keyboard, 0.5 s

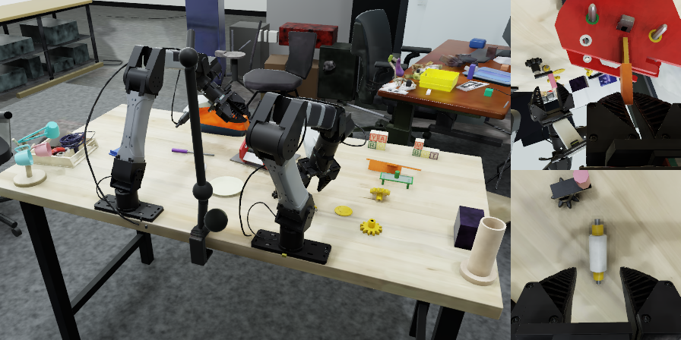R 156 675 1092, -17 94 30, 87 0 49, 55. L -40 581 1396, 76 61 -22, 50 -33 80, 12. Camera 740, 0 49 87, 100 0 0

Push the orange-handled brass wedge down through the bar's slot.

R> x1 L> f1 s1 x12
